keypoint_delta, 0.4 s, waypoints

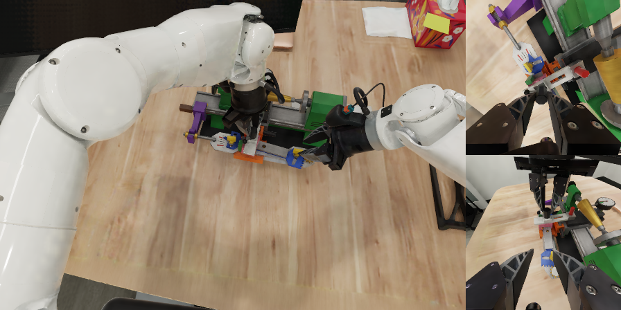R 170 634 355, -66 73 19, 35 7 94, 34. L 48 645 411, 13 99 -11, 68 0 73, 20. Camera 802, 0 88 47, 100 0 0

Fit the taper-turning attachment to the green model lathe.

R500500501499500495502501503 L500500500510500510491500491
